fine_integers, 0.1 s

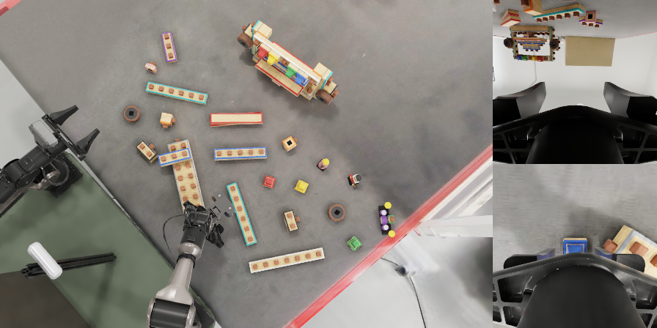R 240 -128 29, -1 0 -100, -3 100 0, 49. L 182 304 171, 99 2 -13, -2 100 -4, 86. Camera 304 -226 1498, 10 10 -99, 74 -68 0
24014,-12805,2920,481,-31268,-51,4919,18222,30365,17093,-482,17045,-123,8580

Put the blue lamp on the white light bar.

23982,-12970,2224,498,-31467,-214,5018,18224,30364,17096,-485,17044,-126,8580
